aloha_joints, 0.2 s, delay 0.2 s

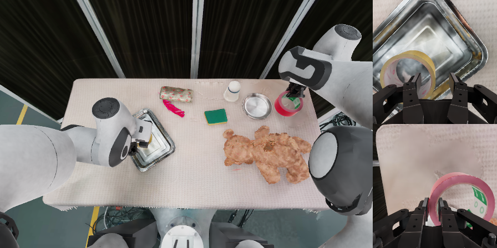R joints -13 33 -4 -102 3 135 27, 640 -432 106, 2 0 -100, -100 0 -2, 14. L joints -4 5 -4 -155 -1 160 42, 401 192 61, -1 -1 -100, -100 8 1, 45. Camera 188 -22 846, 36 2 -93, 4 -100 -1
[-0.067, 0.095, -0.074, -2.704, -0.013, 2.796, 0.739, 0.53, -0.219, 0.569, -0.067, -1.773, 0.056, 2.360, 0.476, 0.17]

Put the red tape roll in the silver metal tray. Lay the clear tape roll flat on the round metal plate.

[-0.079, 0.133, -0.060, -2.700, 0.028, 2.841, 0.704, 0.53, -0.219, 0.569, -0.067, -1.773, 0.056, 2.360, 0.476, 0.00]
